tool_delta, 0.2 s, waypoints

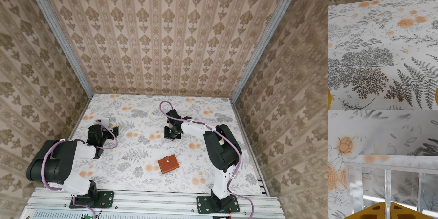R 31 804 464, -33 92 23, 94 33 4, 2. L -345 764 510, -4 41 91, 99 11 0, 93. Camera 837, 1 76 65, 100 -1 0

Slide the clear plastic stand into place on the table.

R499500499499500499514 L500500500
